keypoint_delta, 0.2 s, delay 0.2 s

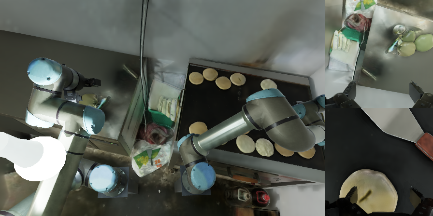R 830 1054 429, 0 100 0, 98 0 -17, 88. L -325 659 452, -2 88 47, -100 0 -5, 88. Camera 1094, 2 89 46, 100 -2 0

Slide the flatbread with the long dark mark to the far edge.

R474512429494500477506500520
